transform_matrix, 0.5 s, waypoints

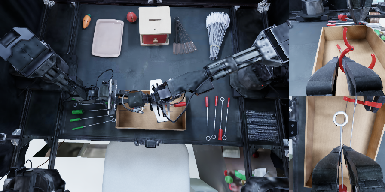R -180 -1 137, -6 25 -97, 98 19 -1, 1. L -139 75 94, 0 -100 -10, -100 0 1, 5. Camera -312 20 831, 25 2 -97, 4 -100 -1
right matrix: -0.179 0.982 -0.059 -0.180 0.949 0.188 0.254 -0.001 0.261 -0.011 -0.965 0.137; gripper: 0.001
left matrix: 0.010 -1.000 -0.003 -0.139 -0.095 0.002 -0.995 0.075 0.995 0.010 -0.095 0.094; gripper: 0.005

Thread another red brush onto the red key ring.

right matrix: -0.188 0.980 -0.072 -0.178 0.934 0.201 0.297 0.024 0.305 -0.011 -0.952 0.122; gripper: 0.000
left matrix: 0.008 -1.000 -0.004 -0.140 -0.097 0.003 -0.995 0.075 0.995 0.008 -0.097 0.094; gripper: 0.000
